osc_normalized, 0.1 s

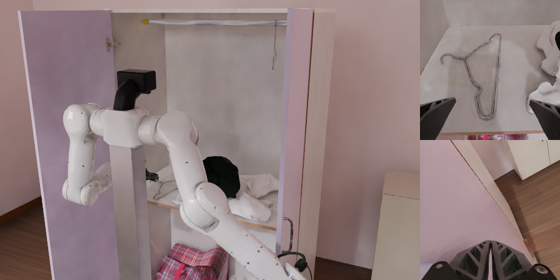R 77 -567 89, 84 17 -52, -13 -86 -49, 0. L 501 285 142, 85 0 -53, -1 -100 0, 77. Camera -1102 -877 944, 85 44 -29, 46 -89 0

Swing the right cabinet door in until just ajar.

[0.020, 0.042, 0.004, -0.001, -0.011, 0.004, 1.00, 0.000, 0.000, 0.000, 0.000, 0.000, 0.000, -0.99]
